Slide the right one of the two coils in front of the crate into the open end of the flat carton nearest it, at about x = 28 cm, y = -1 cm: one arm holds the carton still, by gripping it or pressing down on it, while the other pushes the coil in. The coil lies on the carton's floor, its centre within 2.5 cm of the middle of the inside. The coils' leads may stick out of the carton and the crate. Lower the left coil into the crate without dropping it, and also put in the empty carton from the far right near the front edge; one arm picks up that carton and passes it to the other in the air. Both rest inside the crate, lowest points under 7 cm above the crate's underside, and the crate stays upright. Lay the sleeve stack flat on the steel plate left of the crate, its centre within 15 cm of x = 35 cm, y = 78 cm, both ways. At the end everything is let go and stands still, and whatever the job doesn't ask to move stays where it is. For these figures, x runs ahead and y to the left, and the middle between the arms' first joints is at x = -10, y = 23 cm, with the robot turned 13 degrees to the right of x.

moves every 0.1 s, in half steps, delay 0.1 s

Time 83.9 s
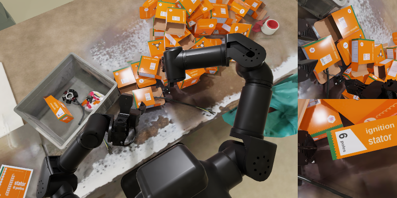C572 R529737351505600501515500401000e585632323 L484710315512576563598500481041e415689227

R490438471496500531500
R478434458493500550500
R467434449492500563500
R474448456492502554500
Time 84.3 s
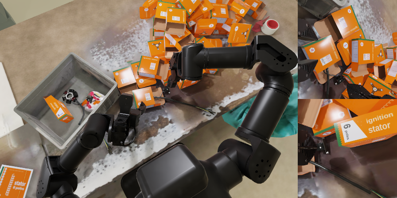C572 R526725343474596496515500401000e603633317 L484710315512576563598500481041e415689227

R481458466495502542500
R488476483498500521500
R495490496499500506500
R497496501
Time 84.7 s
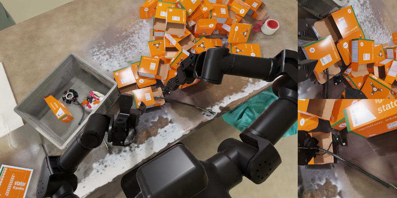C572 R523720338457590493515500401000e618640309 L484710315512576563598500481041e415689227

R497496501
R497496501
R497496501
R497496501
R497496501
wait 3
R499498497500500500540
R498498495500500500540
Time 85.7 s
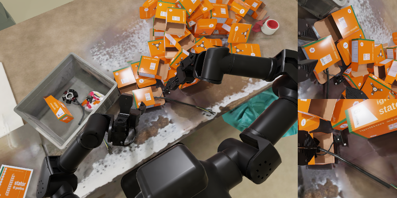C572 R523719338457590493515500401006e618639309 L484710315512576563598500481041e415689227

R497498492500500500540
R497496492500500500540
R498496495502500501534
R498498495502500501523
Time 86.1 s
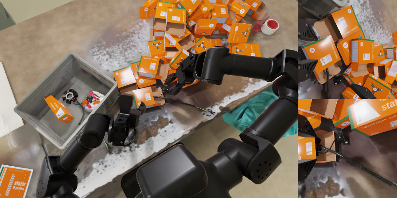C572 R522719337456590493515500401059e618639309 L484710315512576563598500481041e415689227

R502500496500500500511
hold
hold
hold
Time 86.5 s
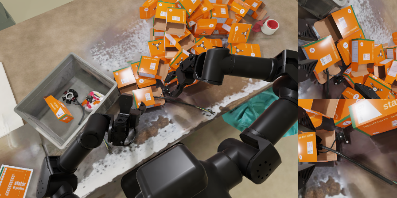C572 R522718336456590493515500401069e618639309 L484710315512576563598500481041e415689227

hold
hold
hold
hold
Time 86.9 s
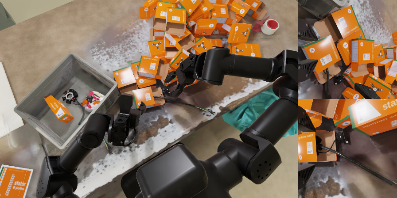C572 R522719336456590493515500401069e618639309 L484710315512576563598500481041e415689227

hold
hold
hold
hold
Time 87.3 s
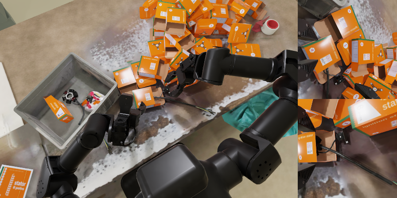C572 R522719336456590493515500401069e618639309 L484710315512576563598500481041e415689227

hold
hold
hold
hold
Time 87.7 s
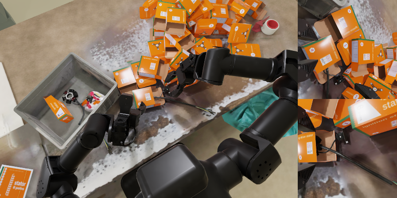C572 R522719336456590493515500401069e618639309 L484710315512576563598500481041e415689227

done
